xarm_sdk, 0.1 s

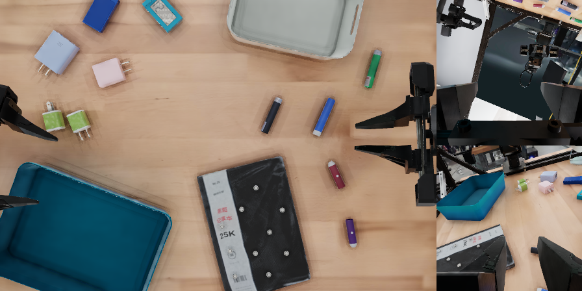R -15 -208 163, -4 96 -29, 97 -4 -25, 26. L -52 222 196, -23 -97 -1, 93 -21 -30, 80. Camera 4 -3 858, -4 -1 -100, -1 -100 1
right.set_servo_cartesian([-15.4, -208.4, 162.8, -139.0, -67.2, 48.8])
right.set_gripper_position(279)
left.set_servo_cartesian([-51.7, 221.7, 196.5, -91.6, 72.4, 165.3])
left.set_gripper_position(850)

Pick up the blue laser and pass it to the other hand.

right.set_servo_cartesian([-15.7, -205.0, 153.0, -136.6, -57.8, 44.1])
right.set_gripper_position(277)
left.set_servo_cartesian([-51.7, 221.7, 196.5, -91.8, 72.4, 165.1])
